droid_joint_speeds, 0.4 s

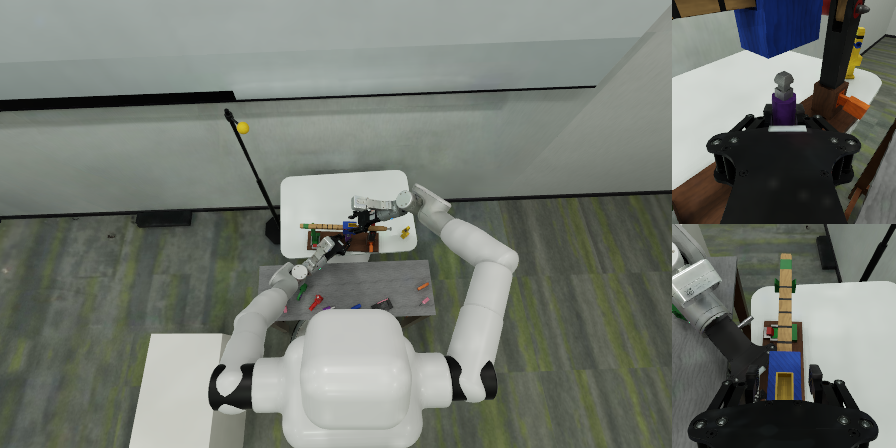R joints 79 28 -110 -59 57 -1 45, 508 -44 216, 6 71 -70, 100 -6 3, 43. L joints -32 7 78 -24 -46 -38 -15, 501 -22 72, 63 -72 -28, -76 -65 -3, 22. Camera 37 14 1368, 38 0 -93, -4 -100 -2

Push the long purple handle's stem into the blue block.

[0.00, 0.00, 0.00, 0.00, 0.00, 0.00, 0.00, 0.38, 0.00, 0.07, -0.03, -0.16, -0.05, 0.07, 0.00, 1.00]
